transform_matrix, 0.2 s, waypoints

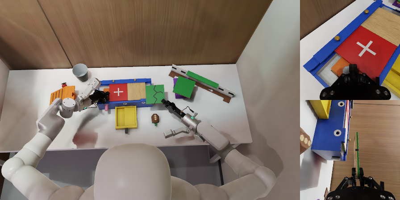R 515 -127 119, 69 72 -4, -1 7 100, 7. L 589 175 84, 57 -62 -55, -74 -67 0, 0. Camera 1 -25 1228, 43 -2 -90, -3 -100 1
right matrix: -0.724 -0.011 0.689 0.515 0.687 0.072 0.723 -0.127 -0.057 0.997 -0.045 0.119; gripper: 0.007
left matrix: 0.368 -0.739 0.565 0.589 -0.407 -0.674 -0.617 0.175 0.836 -0.003 -0.548 0.084; gripper: 0.000

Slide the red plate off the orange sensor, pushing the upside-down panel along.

right matrix: -0.729 -0.048 0.682 0.439 0.642 0.296 0.707 -0.041 -0.236 0.954 -0.185 0.119; gripper: 0.000
left matrix: 0.370 -0.744 0.557 0.589 -0.405 -0.668 -0.624 0.124 0.836 0.005 -0.549 0.084
